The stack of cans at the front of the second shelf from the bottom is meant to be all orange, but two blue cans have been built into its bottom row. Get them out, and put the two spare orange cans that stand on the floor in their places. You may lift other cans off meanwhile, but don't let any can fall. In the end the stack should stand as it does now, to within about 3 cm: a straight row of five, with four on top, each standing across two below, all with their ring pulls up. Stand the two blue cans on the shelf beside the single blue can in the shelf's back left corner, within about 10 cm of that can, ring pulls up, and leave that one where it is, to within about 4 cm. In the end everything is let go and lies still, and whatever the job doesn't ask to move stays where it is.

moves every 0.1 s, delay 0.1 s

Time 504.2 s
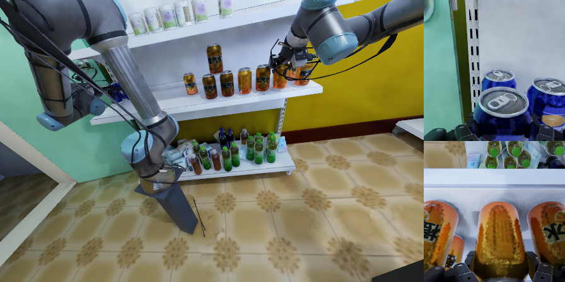C538 R573551431502571571400500503067 L332549478502533594600500497067

R500503503 L500503503
R500503502 L501502503
R500503501 L501501502
R500503501
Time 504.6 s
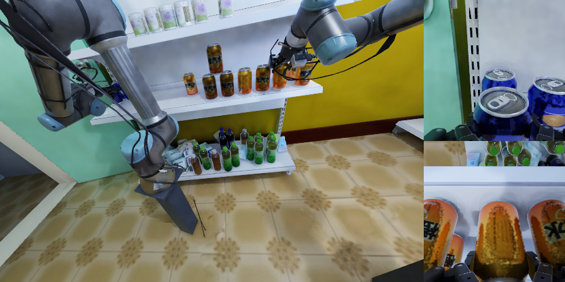C538 R573551432502570571400500503067 L332550478502533594600500497067

R500503500
R500503500
R500503500
R500503500
R500503500
R500503500499499500514 L500500500500501500514
R500503500499499500505 L500500500500501500508
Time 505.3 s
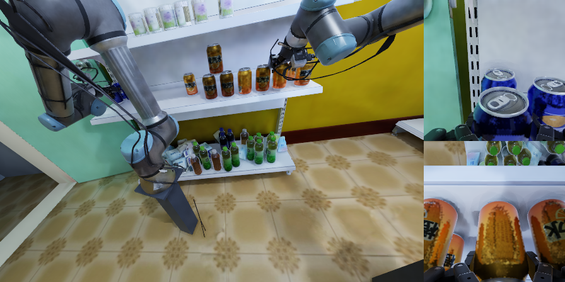C538 R573551432502570571400500503067 L332550479502533594600500497067

R500503500499499500505 L500500500500501500508
R500503499499499500505 L500499500501500500508
R500496493 L499495492
R500489487 L499490485
